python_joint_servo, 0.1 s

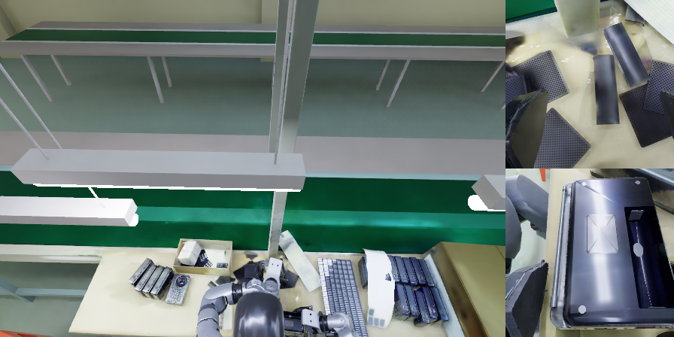R joints 18 -53 3 -18 16 -7 66, 128 -131 18, 6 82 -57, 100 -8 -1, 79. L joints -65 19 -65 -8 -102 23 87, 300 -54 50, 69 -14 -71, -23 -97 -2, 79. Camera -96 22 1073, 69 2 -72, 3 -100 0
right.servo_j([0.307, -0.921, 0.053, -0.313, 0.286, -0.122, 1.155])
right.gripper.move(0.079)
left.servo_j([-1.127, 0.335, -1.133, -0.135, -1.787, 0.395, 1.512])
left.gripper.move(0.079)

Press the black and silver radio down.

right.gripper.move(0.080)
left.servo_j([-1.121, 0.281, -1.121, -0.087, -1.762, 0.368, 1.541])
left.gripper.move(0.080)
